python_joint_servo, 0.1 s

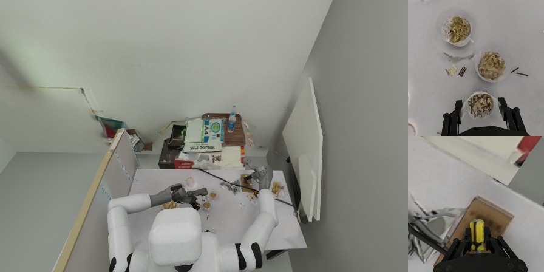R joints 48 37 -38 -33 7 34 51, 565 -433 42, 37 20 -91, 45 -89 -1, 19. L joints -70 26 100 -93 -68 48 -2, 381 -44 75, 12 -41 -91, -96 -27 -1, 57. Camera -101 -68 1325, 66 -4 -75, -7 -100 -1
right.servo_j([0.836, 0.639, -0.658, -0.577, 0.114, 0.586, 0.882])
right.gripper.move(0.019)
left.servo_j([-1.216, 0.445, 1.750, -1.616, -1.193, 0.830, -0.037])
left.gripper.move(0.057)

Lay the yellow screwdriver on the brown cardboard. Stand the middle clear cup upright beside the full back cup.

right.servo_j([0.842, 0.620, -0.651, -0.546, 0.117, 0.589, 0.860])
right.gripper.move(0.005)
left.servo_j([-1.201, 0.436, 1.765, -1.615, -1.179, 0.816, -0.038])
left.gripper.move(0.046)
